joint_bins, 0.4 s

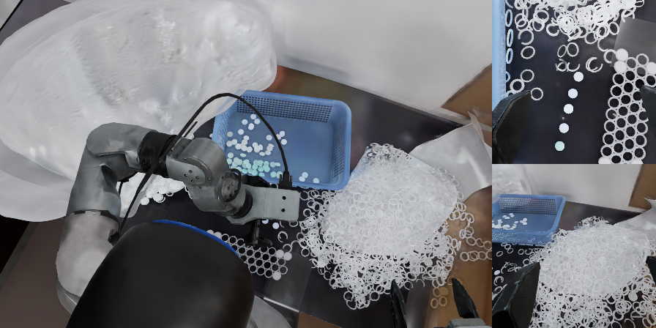R joints 18 -15 -71 -40 21 45 82, 163 -284 179, 89 35 -28, 36 -93 -1, 82. L joints -74 38 -61 -26 -106 71 32, 197 -36 85, 11 -48 -87, -97 -24 0, 81. Camera 62 -41 753, 31 11 -94, 35 -94 0

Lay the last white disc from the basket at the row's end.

done
